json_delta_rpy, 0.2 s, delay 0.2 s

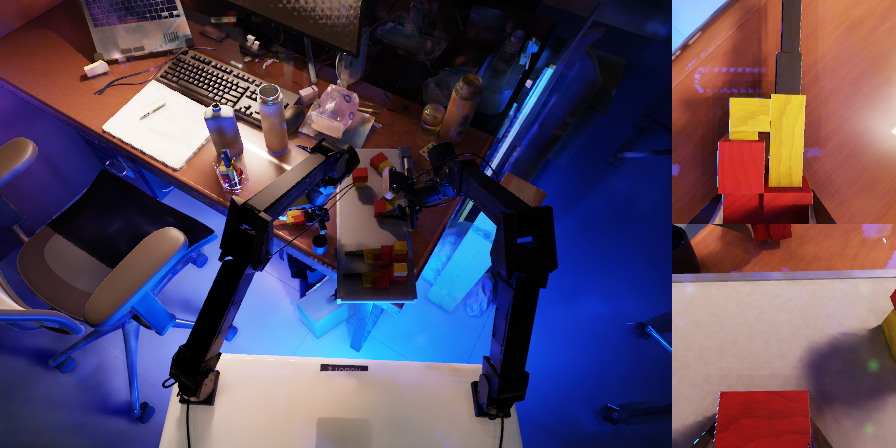R 419 -81 57, 1 78 -62, 100 0 2, 38. L 415 112 28, 8 33 -94, 94 30 18, 39. Camera -137 27 897, 52 1 -86, 4 -100 1

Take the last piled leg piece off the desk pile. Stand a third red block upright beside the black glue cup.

{"right": {"position": {"x": -0.2, "y": -0.4, "z": -0.3}, "rotation": {"roll": 0.0, "pitch": 0.1, "yaw": -0.2}, "grip": 0.29}, "left": {"grip": 0.30}}
